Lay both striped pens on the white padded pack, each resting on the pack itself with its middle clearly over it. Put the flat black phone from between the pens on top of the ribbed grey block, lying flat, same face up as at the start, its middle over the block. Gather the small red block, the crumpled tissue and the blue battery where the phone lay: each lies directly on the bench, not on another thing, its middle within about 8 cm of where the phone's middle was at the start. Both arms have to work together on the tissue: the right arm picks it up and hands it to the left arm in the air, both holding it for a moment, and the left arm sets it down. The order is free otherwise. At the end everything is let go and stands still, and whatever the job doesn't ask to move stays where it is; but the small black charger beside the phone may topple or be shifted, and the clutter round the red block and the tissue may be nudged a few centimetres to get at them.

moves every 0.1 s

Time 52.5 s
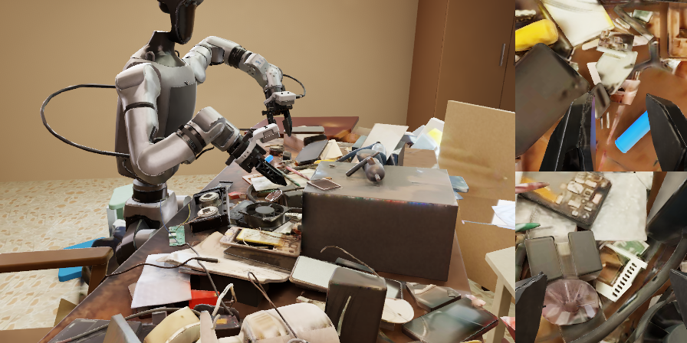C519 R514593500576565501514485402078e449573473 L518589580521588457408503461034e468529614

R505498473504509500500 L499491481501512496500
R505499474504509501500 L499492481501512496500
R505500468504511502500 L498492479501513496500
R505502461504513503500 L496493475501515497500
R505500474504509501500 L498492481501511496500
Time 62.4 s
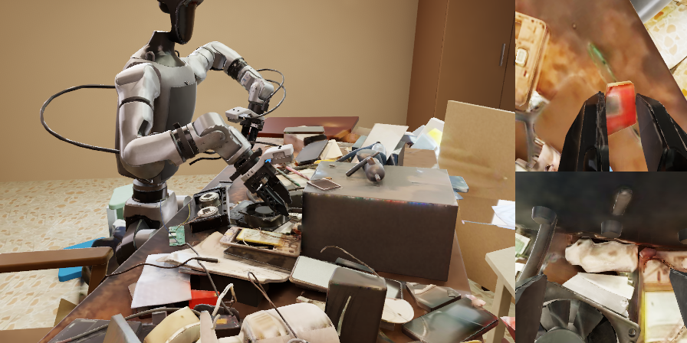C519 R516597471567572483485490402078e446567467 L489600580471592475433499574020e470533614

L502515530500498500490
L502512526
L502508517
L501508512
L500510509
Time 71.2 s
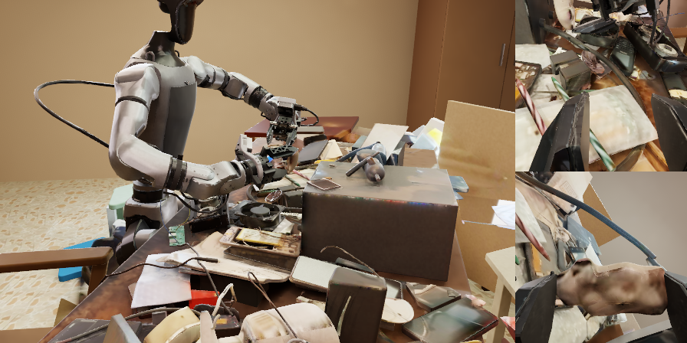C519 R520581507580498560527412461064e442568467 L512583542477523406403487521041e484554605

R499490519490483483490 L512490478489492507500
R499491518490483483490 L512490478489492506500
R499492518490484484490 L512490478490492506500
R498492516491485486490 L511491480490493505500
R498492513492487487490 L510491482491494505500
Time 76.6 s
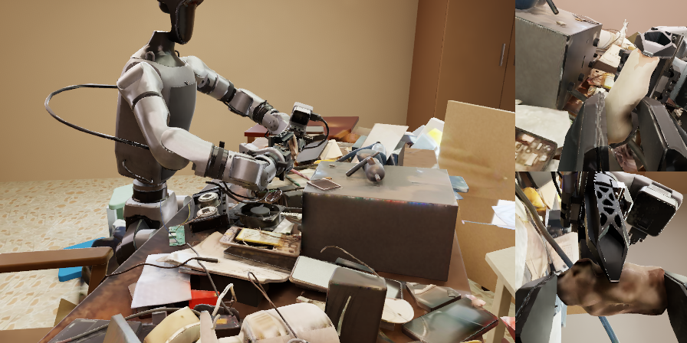C519 R520577520547493588500400493065e460564470 L520577517494497400404473507021e489564592

R500500500500500500516
R500500500500500500513
L501498502
R499496495 L503497516
R497492491 L503497530
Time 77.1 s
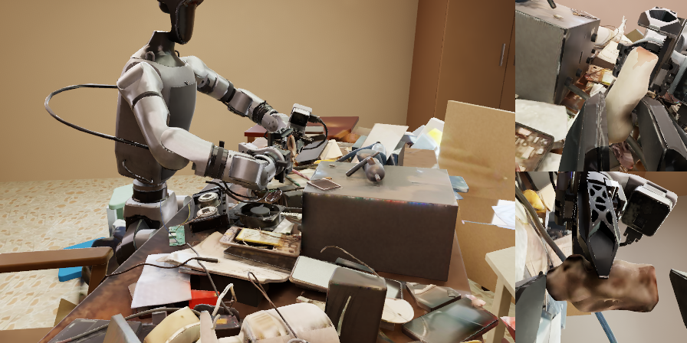C519 R520576520547493588499400493079e460563470 L520579519493498400404472508020e489563594

R495488489 L501497539504500500490
R495486488 L497497540507500501490
R494487489 L493496539509501502490
R496491493 L494497524505501502490
R495491492 L493498524507501502490
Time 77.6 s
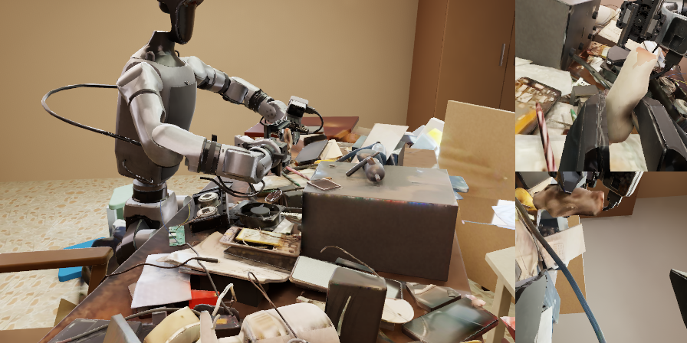C519 R518571515547493588499400493079e457561466 L518579535492509401405470505020e484556604

R495489489 L491499530511500503490
R495488488 L491500534513500503490
R497492493 L489500532513500503490
R498497497 L489501535514500503490
R500500498 L489502535514500502490
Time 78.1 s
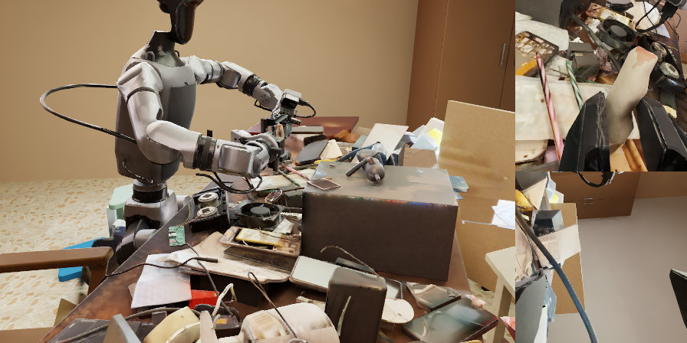C519 R516567513546493588499400492079e456559464 L514579550491530405406466499020e478546611

R500501497 L489503535514501502490
R501501497 L489504537515501501490
R501501497 L489505540516500501490
R501501497 L488507541515500501490
L488508541515500500490
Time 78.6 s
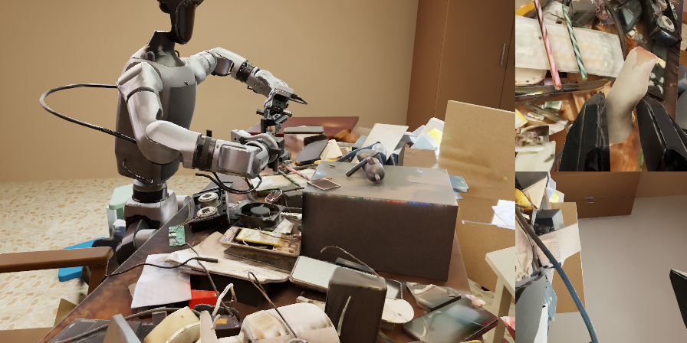C519 R516568512547493588499400492079e456559464 L508581566488549414406466494020e472537614

L488509542515500500490
L492506531511500500490
L493507532510500499490
L491508537512500499490
L489510545515499498490
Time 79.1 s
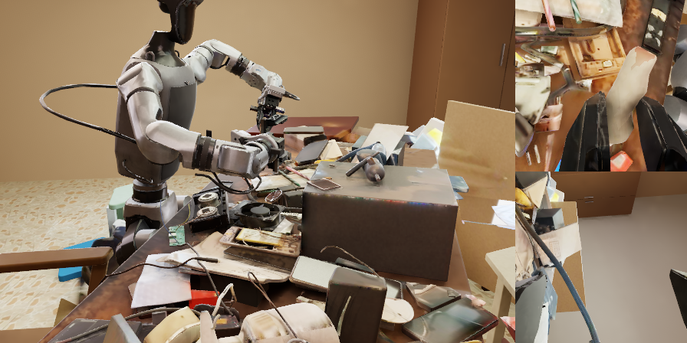C519 R516568512547493588499400492079e456559464 L503584580487563424406469491020e468531615

L492507534511499499490
L493511533511499499490
L492515537513499498490
L489518545516500498490
L492513534513499498490
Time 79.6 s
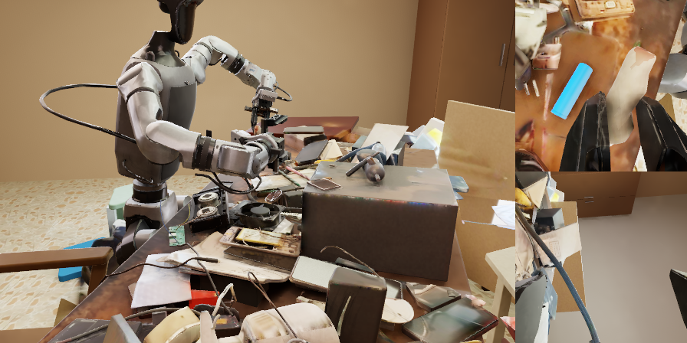C519 R516568512547493588499400492079e456559464 L499589593487575435404473488019e467529614

L494519530513499499490
L494525529513499499490
L494528530514499499490
L494524527512499499490
L495515520509499500490
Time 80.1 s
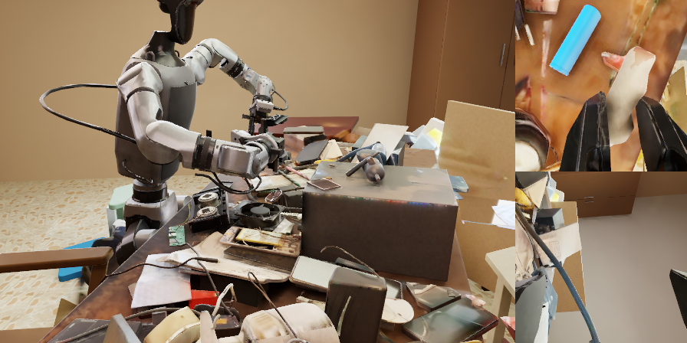C519 R516568512547493588499400492079e456559464 L498598601489583446404478486019e467532615

L496514516506498501490
L497514513504498501490
L497514513504498501490
L497512513504498501490
L496510513503498501490
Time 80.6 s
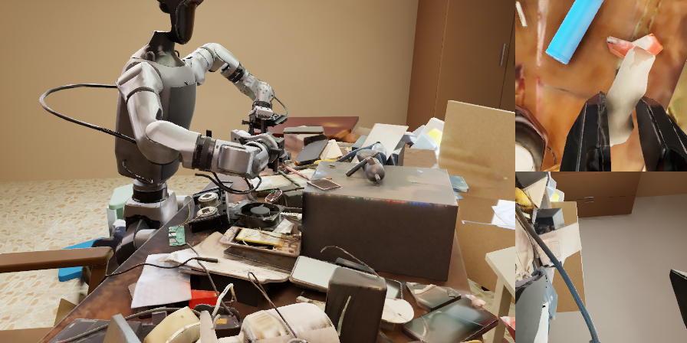C519 R516568512547493588499400492079e456559464 L497604602488584447403478486019e468535615

L496508512503498501490
L497507512503498501490
L497507511503498501490
L497508511504498501490
L496507512504498501490
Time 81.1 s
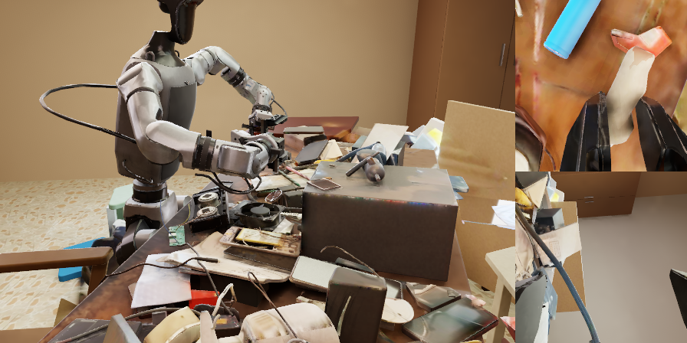C519 R516568512547493588499400492079e456559464 L497606603489584447403478486019e469537615

L496505511503498501490
L496503511503498501490
L496502511503498502490
L496502510504497502490
L496502510504497502490
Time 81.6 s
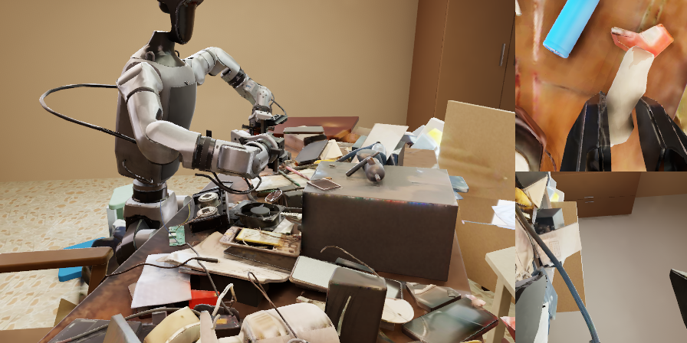C519 R516568512547493588499400492079e456559464 L497607603489584447403479486019e469538615

L496502510504497502490
L496502509503498502490
L497502508502498502490
L497502506
L498502503
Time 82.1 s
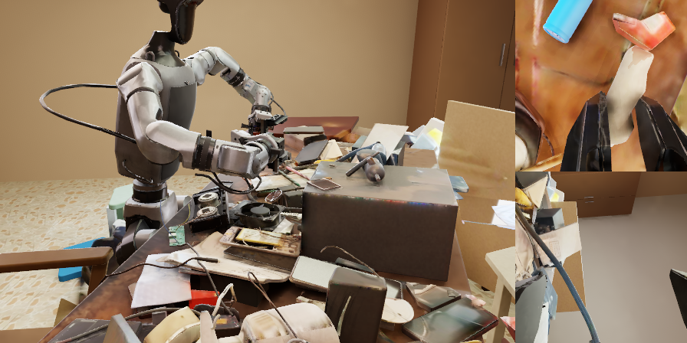C519 R516568512547493588499400492079e456559464 L497607605489585449404478484019e469537615

L498502500
hold
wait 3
L499501500500501500526
L499500500500501500526
L500500499500501500520
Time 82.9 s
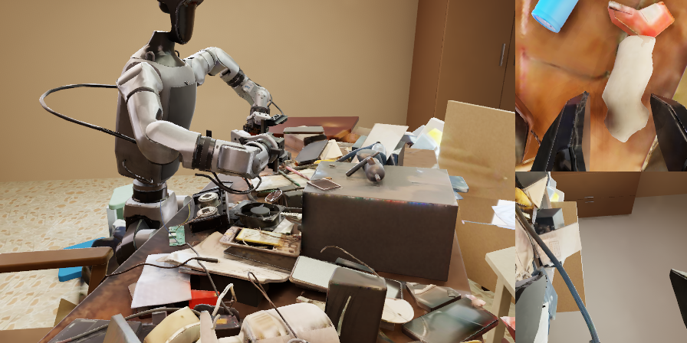C519 R516568512547493588499400492079e456559464 L495608606488586450404476483042e469538615

L504497498
L505489499
L506482500
L508473502
L509467503
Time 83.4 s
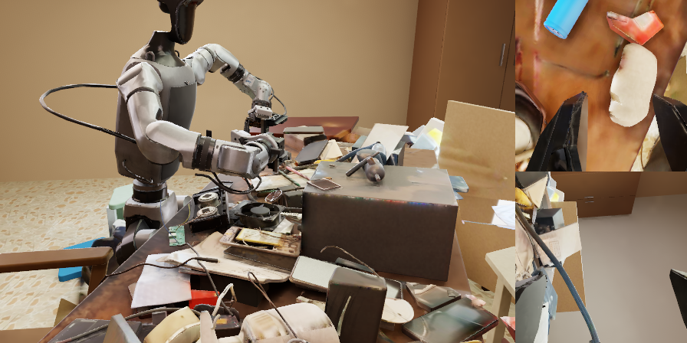C519 R516568512547493588499400492079e456559464 L497602607487586450404477484044e468535615

L509464503
L509464502
L507476501
L505488500
L503496500
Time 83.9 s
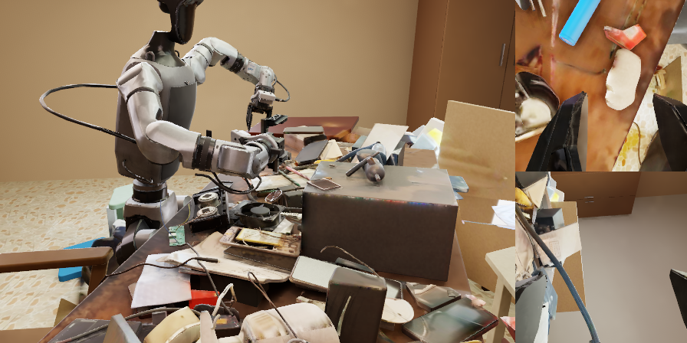C519 R516568512547493588499400492079e456559464 L499592608487586450404476485044e467530615

L504497500
L503497500
L503497500
L503497499
L502498500
hold
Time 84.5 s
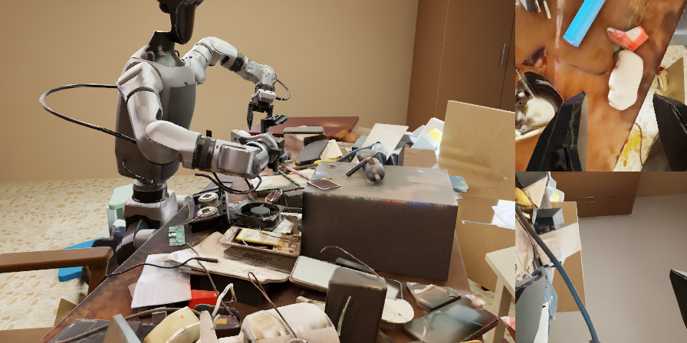C519 R516568512547493588499400492079e456559464 L499591608488586450404477484044e467530615

hold
hold
hold
hold
hold
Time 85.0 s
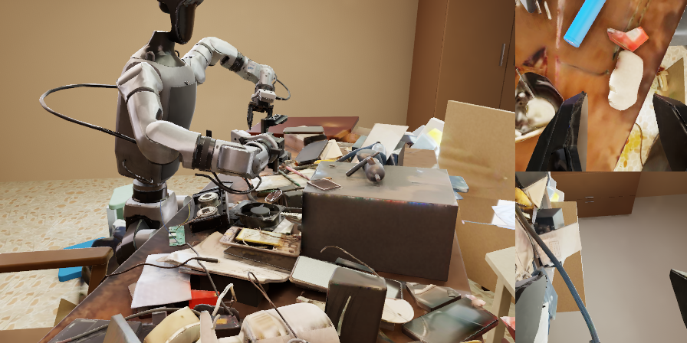C519 R516568512547493588499400492079e456559464 L499591608488586450404477484044e467530615

hold
hold
hold
hold
hold
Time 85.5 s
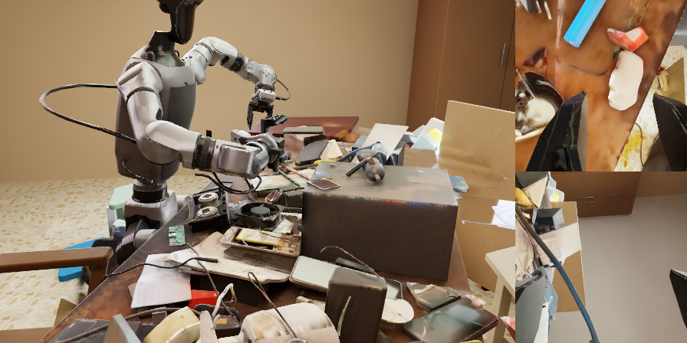C519 R516568512547493588499400492079e456559464 L499591608488586450404477484044e467530615

hold
hold
hold
hold
hold
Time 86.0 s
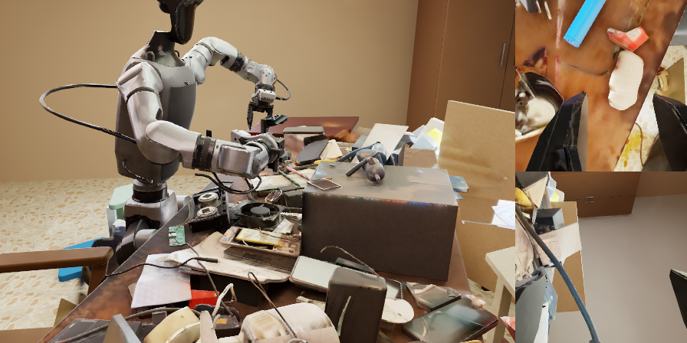C519 R516568512547493588499400492079e456559464 L499591608488586450404477484044e467530615

done
